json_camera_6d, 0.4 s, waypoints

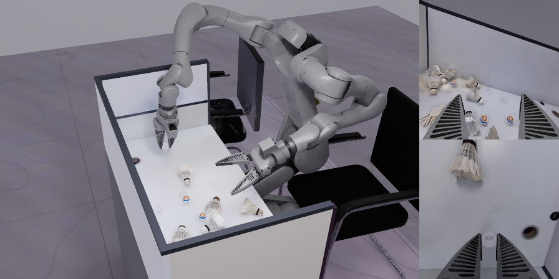R -190 24 1995, -11 65 75, -94 19 -29, 32. L 56 135 1633, -90 44 -5, -39 -74 54, 119. Camera 1231, 0 -83 -56
{"right": {"position": [-0.190, 0.024, 1.995], "rotation": [0.331, 0.737, -0.590, -0.937, 0.185, -0.295], "gripper": 0.032}, "left": {"position": [0.056, 0.135, 1.633], "rotation": [-0.195, -0.507, -0.840, -0.393, -0.744, 0.540], "gripper": 0.119}}

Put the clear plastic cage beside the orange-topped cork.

{"right": {"position": [-0.157, 0.108, 1.874], "rotation": [0.330, 0.739, -0.588, -0.938, 0.188, -0.290], "gripper": 0.031}, "left": {"position": [0.056, 0.135, 1.634], "rotation": [-0.196, -0.506, -0.840, -0.393, -0.744, 0.540], "gripper": 0.118}}
